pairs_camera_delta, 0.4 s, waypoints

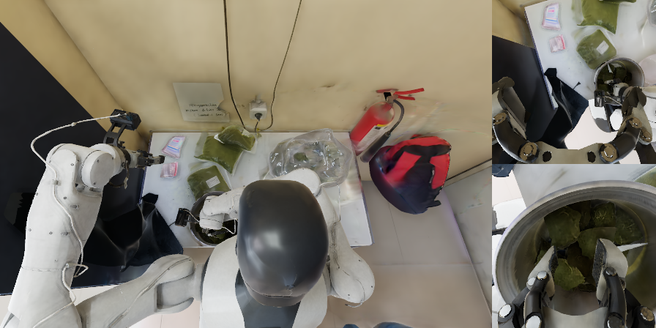R -172 250 1058, -27 35 90, 15 -91 39, 46. L -312 -29 748, 11 -14 98, 97 21 -7, 120. Camera 1183, 2 -41 -91

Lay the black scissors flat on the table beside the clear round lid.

R: position x=+17 y=-29 z=+7 rotation rx=-0.6 ry=+8.1 rz=+25.2 grip=-5
